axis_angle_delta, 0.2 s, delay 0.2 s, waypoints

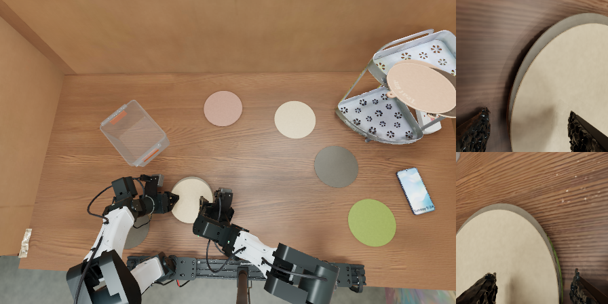R 226 115 32, 64 38 -67, -1 -86 -50, 51. L 230 261 30, 29 -42 -86, 0 -90 44, 55. Camera 152 -10 945, 27 7 -96, 3 -100 -6

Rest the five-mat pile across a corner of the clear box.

right position: -0.1 0.7 -0.9; rotation: 0.82 0.34 0.46 0.8; gripper: 5.1
left position: 0.0 -0.6 -0.8; rotation: 0.01 0.88 0.47 1.2; gripper: 5.4
